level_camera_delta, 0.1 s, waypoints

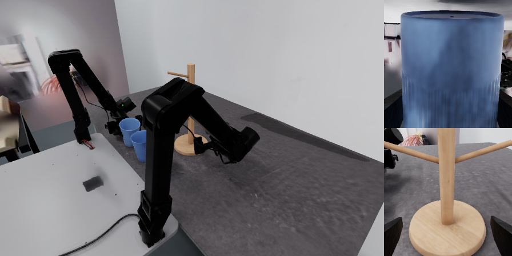R 51 437 665, -48 21 85, 87 1 49, 87. L -265 474 756, 55 13 -83, 83 3 56, 76. Camera 554, 0 52 86, 100 0 0

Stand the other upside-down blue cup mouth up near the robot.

R499500499500501500501 L500505500501501499489
